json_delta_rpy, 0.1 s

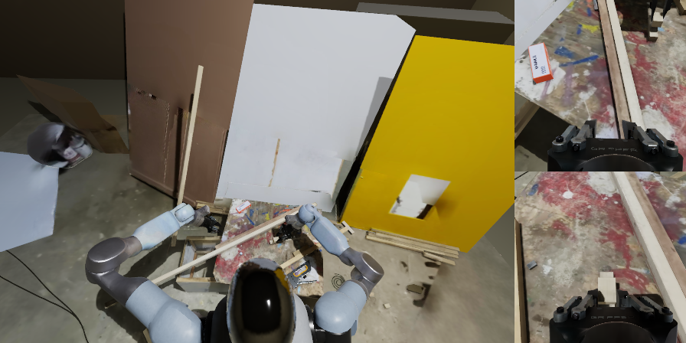R 462 -133 48, -8 50 -86, 99 17 0, 24. L 505 197 132, 13 -48 -87, -96 -26 0, 36. Camera -49 10 1250, 66 -3 -75, -5 -100 0

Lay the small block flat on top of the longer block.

{"right": {"position": {"x": 0.1, "y": -0.3, "z": -3.8}, "grip": 0.00}, "left": {"grip": 0.36}}
